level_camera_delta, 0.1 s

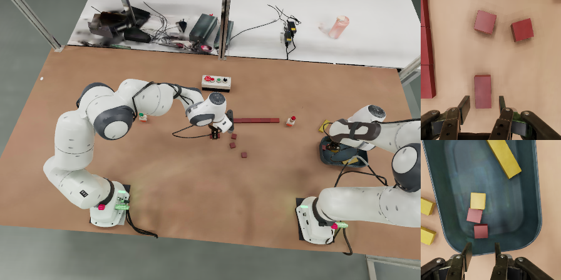R 659 1093 442, -3 100 -1, -25 -2 -97, 37. L 39 1135 516, 0 100 -3, 3 -3 -100, 46. Camera 1178, 1 92 39, 100 -2 0

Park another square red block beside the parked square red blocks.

R512490506501497497501 L503503506503500499499
